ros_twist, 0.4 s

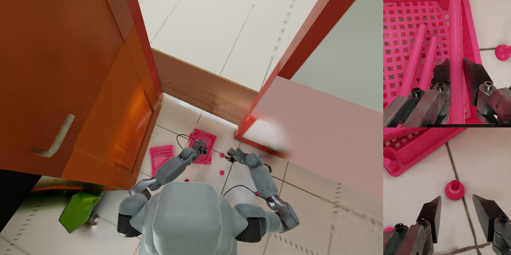R 398 -258 80, 29 41 -87, 82 -57 1, 37. L 442 -100 99, 39 -42 -82, -46 -86 21, 15. Camera 72 -5 1491, 36 2 -93, 5 -100 0

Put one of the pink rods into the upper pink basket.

right_twist: {linear: {x: 0.000, y: 0.000, z: 0.000}, angular: {x: 0.00, y: 0.00, z: 0.00}}
right_gripper: {position: 0.037}
left_twist: {linear: {x: 0.008, y: -0.016, z: -0.073}, angular: {x: 0.17, y: 0.00, z: -0.06}}
left_gripper: {position: 0.000}
